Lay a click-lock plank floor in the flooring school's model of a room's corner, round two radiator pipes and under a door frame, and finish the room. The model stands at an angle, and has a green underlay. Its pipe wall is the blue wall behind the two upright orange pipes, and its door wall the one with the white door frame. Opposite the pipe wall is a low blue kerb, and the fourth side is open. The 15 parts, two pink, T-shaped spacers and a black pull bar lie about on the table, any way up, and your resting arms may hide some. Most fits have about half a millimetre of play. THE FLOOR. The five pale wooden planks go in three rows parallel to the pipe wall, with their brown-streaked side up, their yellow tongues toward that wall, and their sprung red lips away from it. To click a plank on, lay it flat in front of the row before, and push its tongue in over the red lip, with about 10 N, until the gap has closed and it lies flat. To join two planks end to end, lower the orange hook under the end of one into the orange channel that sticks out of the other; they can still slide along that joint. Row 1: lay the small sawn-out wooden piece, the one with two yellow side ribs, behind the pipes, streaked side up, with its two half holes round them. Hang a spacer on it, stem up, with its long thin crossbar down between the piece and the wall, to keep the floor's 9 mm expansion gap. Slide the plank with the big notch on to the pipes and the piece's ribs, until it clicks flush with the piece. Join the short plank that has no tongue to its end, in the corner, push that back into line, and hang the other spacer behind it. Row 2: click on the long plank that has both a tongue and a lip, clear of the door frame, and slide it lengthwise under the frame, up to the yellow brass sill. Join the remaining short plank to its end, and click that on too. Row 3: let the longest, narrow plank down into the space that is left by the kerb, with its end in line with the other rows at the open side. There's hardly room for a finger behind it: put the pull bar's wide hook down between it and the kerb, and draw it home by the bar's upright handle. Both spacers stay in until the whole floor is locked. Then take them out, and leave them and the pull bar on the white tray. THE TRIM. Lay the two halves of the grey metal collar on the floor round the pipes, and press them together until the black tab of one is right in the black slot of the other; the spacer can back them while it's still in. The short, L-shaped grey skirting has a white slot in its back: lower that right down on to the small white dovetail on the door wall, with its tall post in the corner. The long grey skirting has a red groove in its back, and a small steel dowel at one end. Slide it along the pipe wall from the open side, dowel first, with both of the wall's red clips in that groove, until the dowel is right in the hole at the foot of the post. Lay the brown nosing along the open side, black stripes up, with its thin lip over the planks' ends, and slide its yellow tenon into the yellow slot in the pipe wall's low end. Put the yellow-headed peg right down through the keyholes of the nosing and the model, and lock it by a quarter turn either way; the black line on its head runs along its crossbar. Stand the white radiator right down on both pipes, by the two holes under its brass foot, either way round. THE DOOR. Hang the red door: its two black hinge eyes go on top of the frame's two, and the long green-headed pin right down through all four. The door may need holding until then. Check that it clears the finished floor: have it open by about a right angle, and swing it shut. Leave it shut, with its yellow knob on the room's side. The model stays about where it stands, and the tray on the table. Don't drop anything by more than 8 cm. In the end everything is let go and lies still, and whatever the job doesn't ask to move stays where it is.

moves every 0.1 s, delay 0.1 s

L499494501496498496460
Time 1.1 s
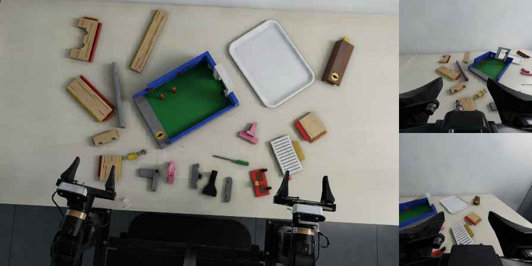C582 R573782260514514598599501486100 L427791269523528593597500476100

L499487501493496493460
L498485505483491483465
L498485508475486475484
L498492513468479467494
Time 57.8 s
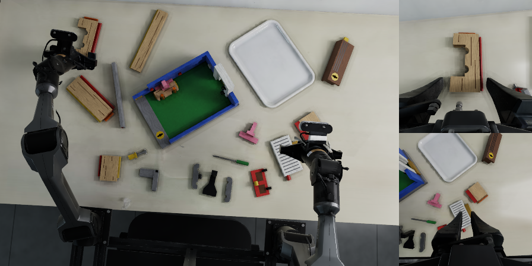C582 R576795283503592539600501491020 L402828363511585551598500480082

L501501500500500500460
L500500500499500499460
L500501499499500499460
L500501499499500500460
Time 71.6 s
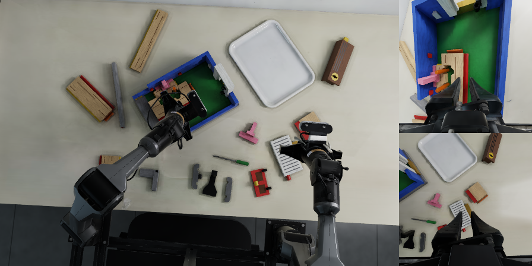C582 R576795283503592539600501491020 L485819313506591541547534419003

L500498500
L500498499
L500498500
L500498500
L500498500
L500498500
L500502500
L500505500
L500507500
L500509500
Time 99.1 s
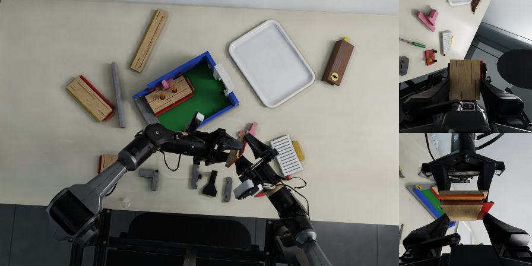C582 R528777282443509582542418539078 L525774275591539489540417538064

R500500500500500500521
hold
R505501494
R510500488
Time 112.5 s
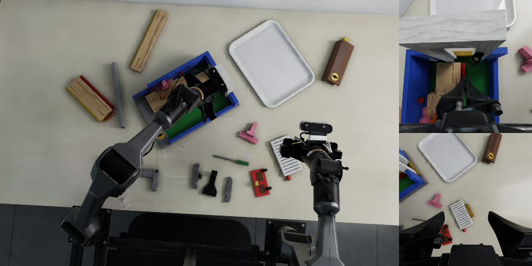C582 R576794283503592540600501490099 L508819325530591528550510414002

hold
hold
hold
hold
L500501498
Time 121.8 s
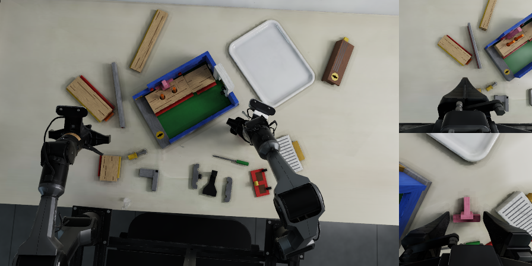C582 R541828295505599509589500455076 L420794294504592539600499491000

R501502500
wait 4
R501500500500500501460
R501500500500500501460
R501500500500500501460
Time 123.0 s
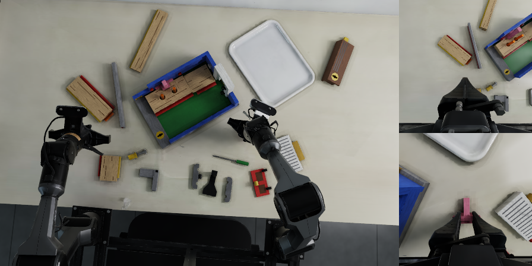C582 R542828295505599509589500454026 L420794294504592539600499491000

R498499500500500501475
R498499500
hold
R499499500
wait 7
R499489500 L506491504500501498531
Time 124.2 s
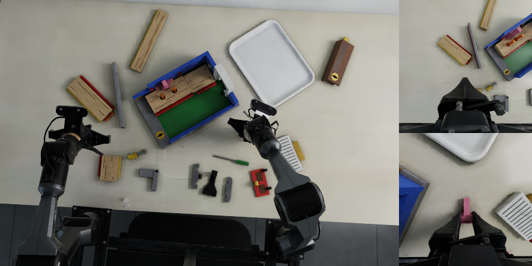C582 R542828295505599509589500454026 L420794294504592539600499491000

R498479500 L512483508500502497531
R504468508505498499490 L530473518500506493519
R510461518510496498490 L547469525498509488500
R522455538523492495490 L565470528497512484500
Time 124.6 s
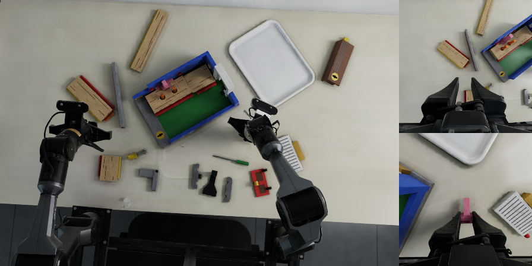C582 R542821296504599513589502455026 L426787299510591540599495487030

R533451553533488492490 L575472528496515482500
R536443562543481490490 L581476525496517481500
R533437563547475488490 L584478522496518480500
R517432550549466488490 L587480516495519480500
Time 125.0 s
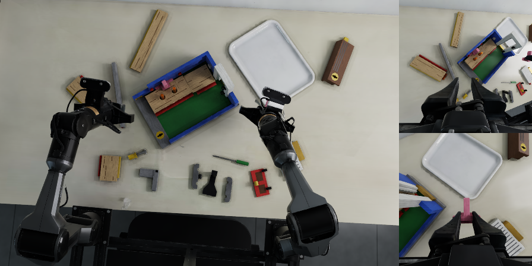C582 R554806314507585552596509473026 L450778309534587535593475472030

R501428538550458488490 L589481512495519481500
R483439518542458490490 L590483506495520481500
R475458501527465493490 L562489501497514487500
R461467484521461495490 L562490498497514487500
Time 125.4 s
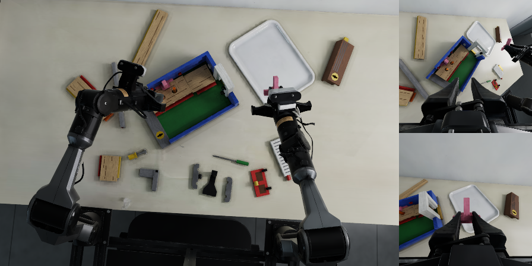C582 R553788322484553584598499519026 L477774313556580523580457458030

R454481470515460497490 L569491495496515485500
R449490460512458499490 L582490494496518483500
R455501461506466500490 L581494488495518483500
R463508466502473500490 L574496485495516485500
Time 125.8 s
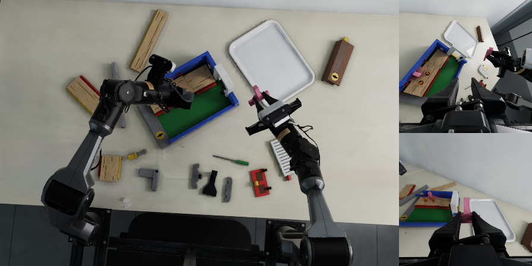C582 R539785312450543575581494558026 L499772313570571511565444449030

R475509477500483500490 L559500486496513488500
R482510486498489500490 L549502487497510490500
R490507493498494500490 L535503490498507493500
R494505497499497500490 L526503494499505495500
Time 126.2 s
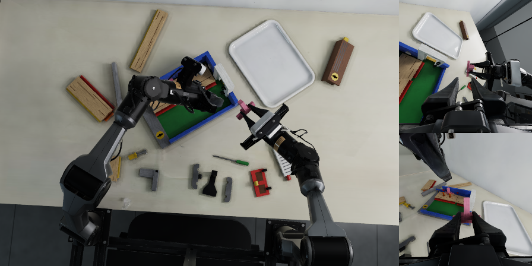C582 R533788306440543567573494569026 L515775309577564500554435446030

R496503498 L516500497501503496500
R496502499 L510497498501502497500
R496501499 L507496499501502497500
R496501500 L506496498
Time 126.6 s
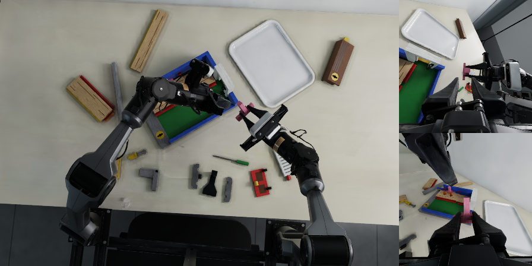C582 R533788306440543567572494569026 L518776308578563499552435445030

R496500500 L506496498
R497500500 L506497498
R497500500 L505497499
R497500500 L505497499
R497500500 L505497498
R497500500 L505497498
R497500500 L505497498
R498500500 L505497498
L505497499
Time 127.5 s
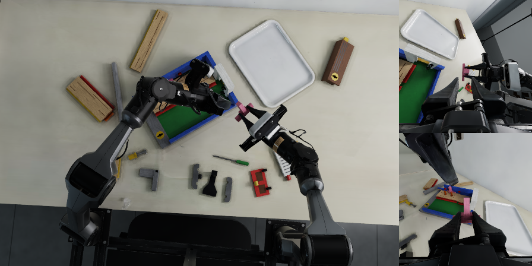C582 R532788306439543566572495570026 L518775308578562499551435444030

L505498499
L503498499
L502498499
L502498499
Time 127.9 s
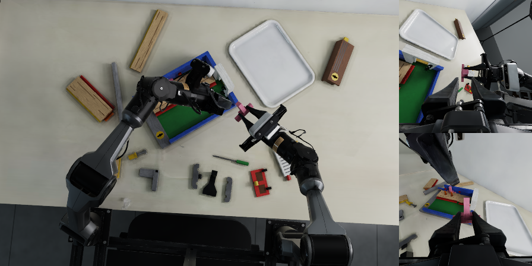C582 R532788306439543566571495570026 L519775308579562498551434444030

L502498499
L502498499
L502498499
L502498499
L502498500
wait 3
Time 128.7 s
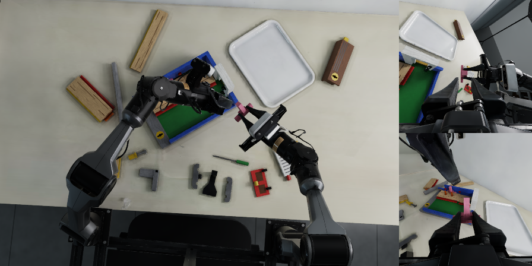C582 R532788305439543566571495570026 L519775309579561498550434444030

hold
L507506499
L513510500
L516512501
L513509502
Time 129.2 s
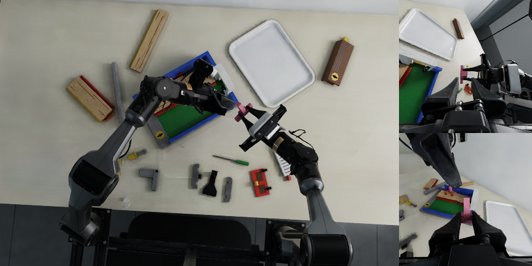C582 R532788306439543566571495570026 L522777308579562497549434444030

L510506502
L509505503
L509504503
L506503502
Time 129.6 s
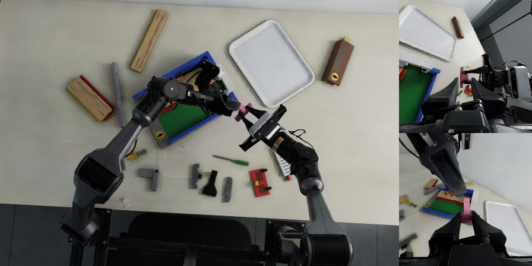C582 R532788306439543566571495570026 L526780308579562497549434443030

L505503502
L506503502
L507504502
L507504502499498499500
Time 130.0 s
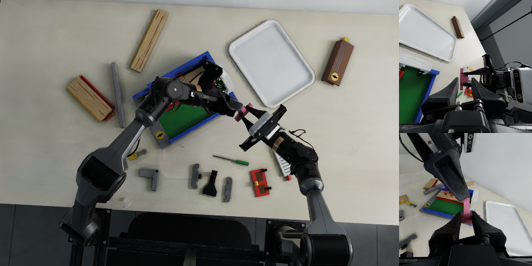C582 R532788306439543566571495570026 L527781308579562497549434443030

L505502502
L502500502
L501499502
L501498502
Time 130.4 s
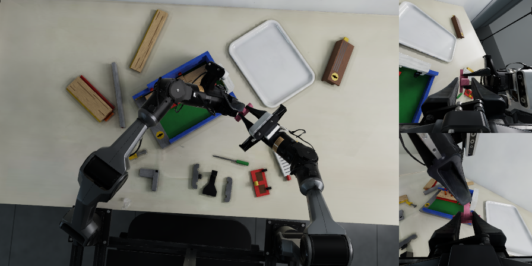C582 R532788306439543566571495570026 L528782309579561497549433444030

L501498502
L500499502
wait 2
L500500501500498500470
L500500501500498500470
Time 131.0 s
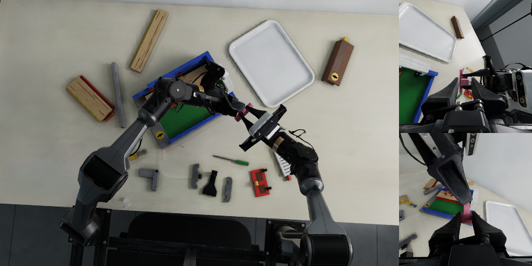C582 R532788306439543566571495570026 L529782309579561497549433444016

L500500500500499500484
L500500500500499500485
L500500500500499500485
hold
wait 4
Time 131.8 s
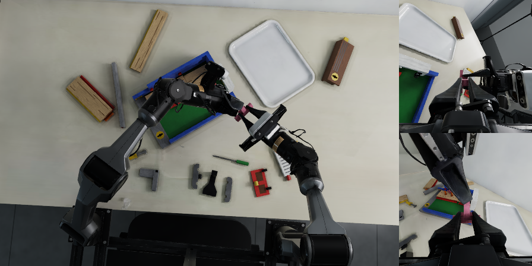C582 R532788306439543566571495570026 L529782309579561498549434444016

hold
R500500500500500500514
R500500500500500500513
R500500500500500500510
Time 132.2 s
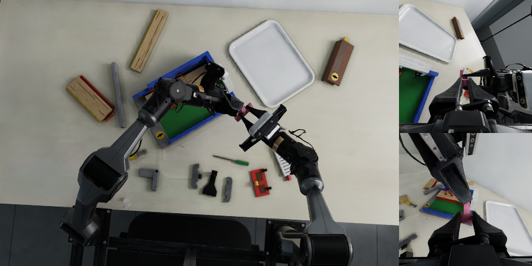C582 R532788306439543566571495570037 L529782309579561498550434444016

hold
R507496495
R513493489499501500500
R519488483
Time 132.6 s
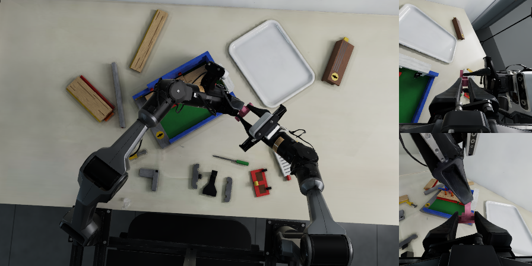C582 R533787305438543566571495570037 L529782309579561499550434445016

R523488478500501500500
R531483491504507498500 L500490503
R538478505508513496500 L500480506502500500490
R552472520511523493500 L495469519510501503490
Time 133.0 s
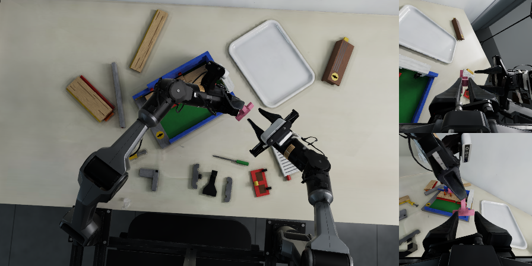C582 R541781302442540571575492566037 L530779309580560499549433444016

R566469529512531490500 L487464532517501507490
R578468530511538489500 L471479550527502514490
R585469525508541488500 L458496563532502520490
R589479511501544490500 L450520566531503525490
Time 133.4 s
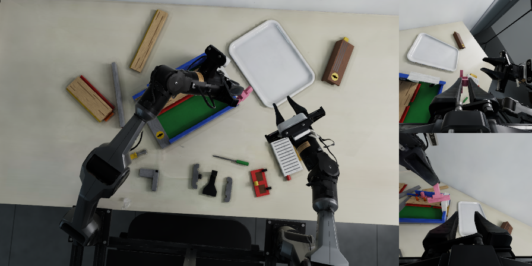C582 R562771312476535591592477533037 L524768322574566512552455428016

R591488499495546493500 L446536565529503527490
R576500486489541497500 L448549553522505527490
R549512477484529501500 L465536533513504518490
R538524464475528505500 L467539528510505516490
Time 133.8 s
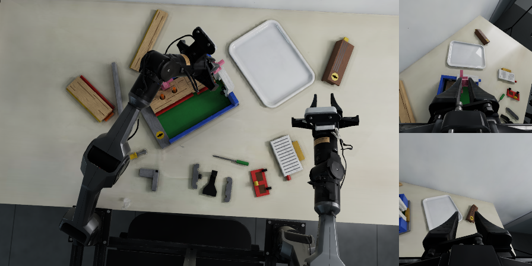C582 R588770310520543588596473491037 L508780338556579527555489417016

R513539452465519513500 L471544519506505514490
R492550442458513520500 L471551514503505514490
R471547446462502521500 L476550510500503510490
R461539452468496521500 L482543509500502506490
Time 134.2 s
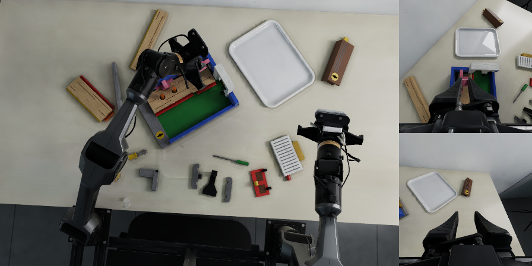C582 R589782297525573564597483481037 L501792341548584526551497414016

R463529463477494517500 L489531510501501503490
R468524471483494513500 L493522511
R479519481489495508500 L496512509
R487519486492497505500 L497506506
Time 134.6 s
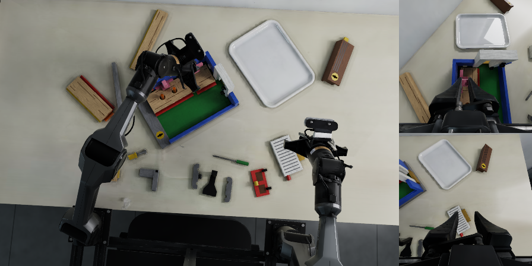C582 R578790286507589545599499488037 L498801342545586524549499413016

R494515489495498502500 L498504505
R497511492496498501500 L498504504
R499507494497499500500 L498503504
R500506495 L498503504
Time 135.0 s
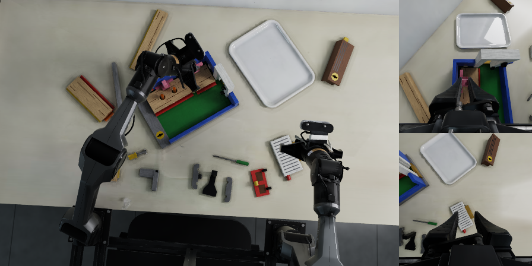C582 R576793284503591542599501490037 L497802343545586524549499413016

R500506495 L498503504
R500506495 L498503504
R500505496 L498503504
R500505496 L498503504
R501505496 L498503504
R501505495 L498502504
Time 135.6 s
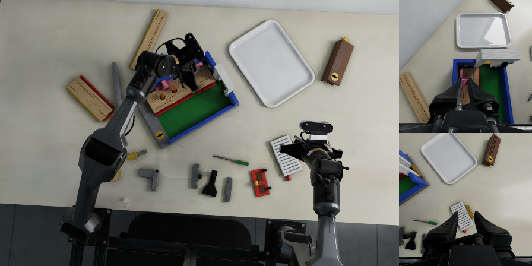C582 R576793284503591542600501490037 L497802343545586525550499413016

R501505495 L499502503
R501505496 L499502501
R501505496
R501505496
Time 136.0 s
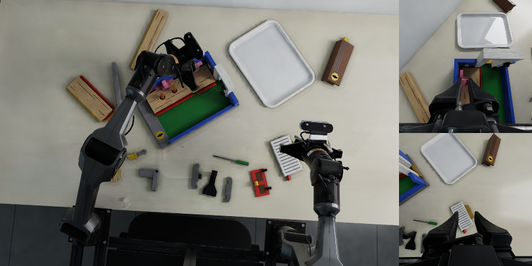C582 R576793284503591542600501490037 L497803343545586525550499413016

R501505495
R501505495
R501505496 L498506504501500500490
R501505496 L496513507503500500490
R501505496 L496517506
R501505496 L498519504
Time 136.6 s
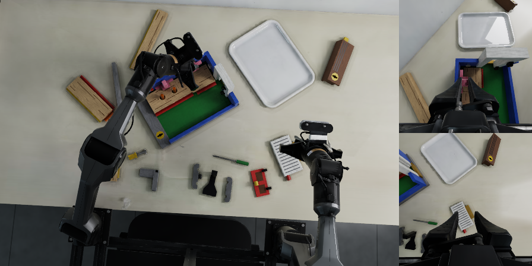C582 R576793284503591542600501490037 L496805345545585527550501413016

R501505496 L500516502499500500490
R500504497 L500513502
R500502498 L500512501498500499490
L500511501
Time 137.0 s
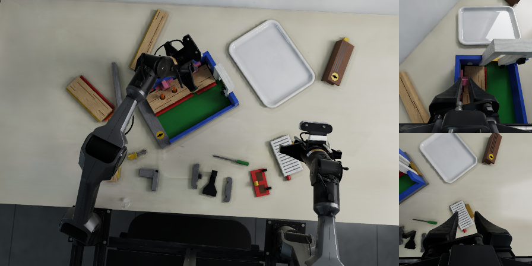C582 R575794283503591540600501490037 L496810345545585526550500413016

L500508501
L500505501
L500502500
hold
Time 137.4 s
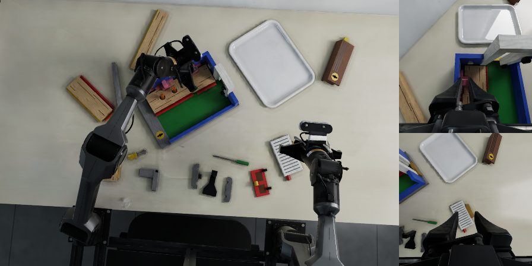C582 R575794283503591540600501490037 L496812345546585525550499413016

hold
L500500500500500500540
L500500500500500500540
L500500501500500500540
L493499508502498501540
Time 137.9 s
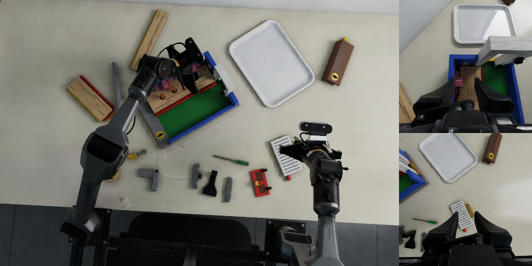C582 R575794283503592540600501490037 L499812341547585521547495412059

L486490511503497501534
L481482515505495501519
L473472519506493501506
L468463520505492501500
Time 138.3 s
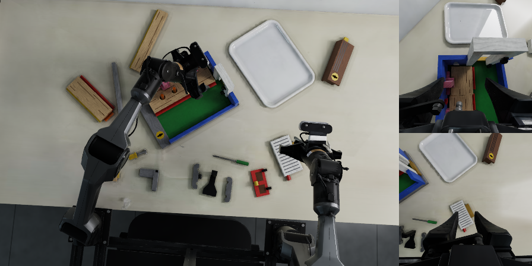C582 R575794283503592540600501490037 L499810340548586519546494412092

L450466515498480503500
L445475502490471503500
L432490492484460504500
L422503488481454505500
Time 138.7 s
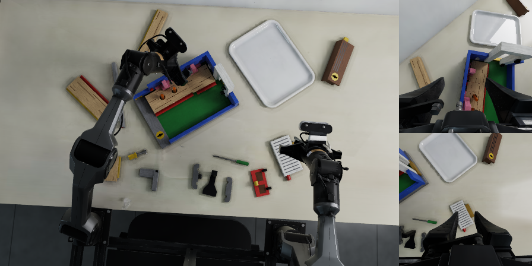C582 R575794283503592540600501490037 L481800345538588529571493430093

L414511485481449505500
L413513482483447505500
L415514476486446505500
L417514473489447505500
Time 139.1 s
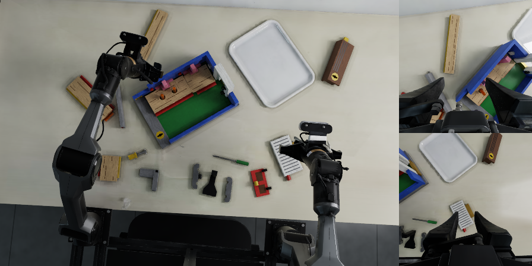C582 R575794283503592540600501490037 L452805340515595527598489485093

L421515471493448505500
L423516470496448506500
L433517469498454506500
L441517470499459505500
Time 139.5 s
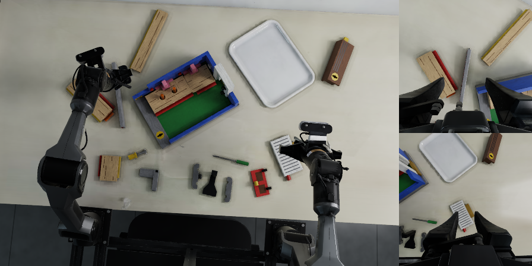C582 R575794283503592540600501490037 L426811330494597522590496543093

L455517475500468504500
L464517479501474504500
L478514487501484503500
L487512492501491502500
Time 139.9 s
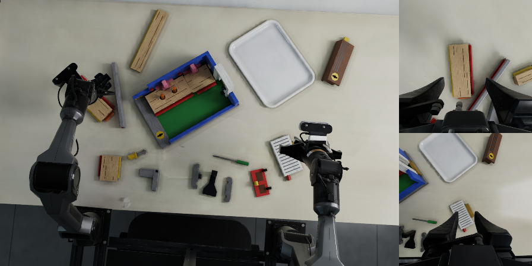C582 R575794283503592540600501490037 L413817323483597518572499570093

L494506497501496502500
L497502498
L499500498
L499500497
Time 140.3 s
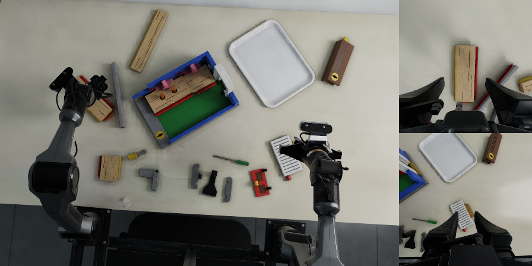C582 R575794283503592540600501490037 L412819323483597519569498572093

L499500497
L499500497
L499500497
L499500497
L500500498
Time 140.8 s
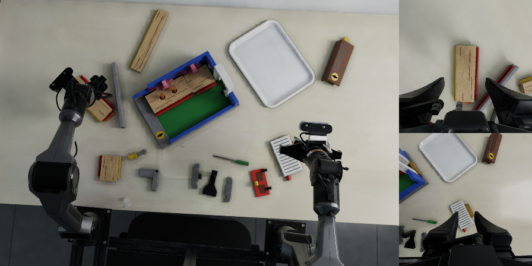C582 R575794283503592540600501490037 L411819322482597519569499572093

L500500498
L500500498
hold
L501500498
L500508499
L499514500
L499518500
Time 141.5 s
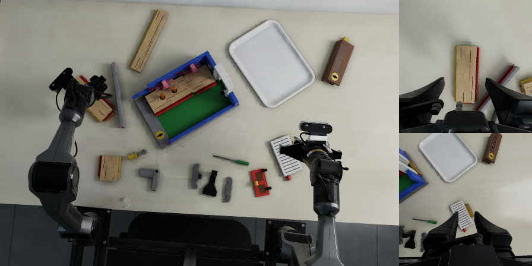C582 R575794283503592540600501490037 L411819322482596519569499572093

L499518500
L499513500
L499511500
L499510500
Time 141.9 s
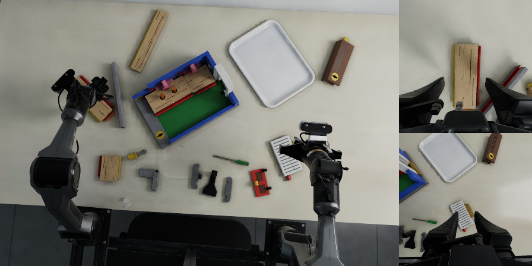C582 R575794283503592540600501490037 L411824323482596519569499572093

L499511499
L499512499
L498512499
L498510499
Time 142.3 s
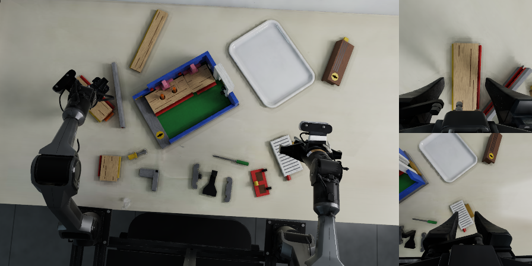C582 R575794283503592540600501490037 L411827323482596519569499572093

L499507499
L499504498
L499503498
L499503498
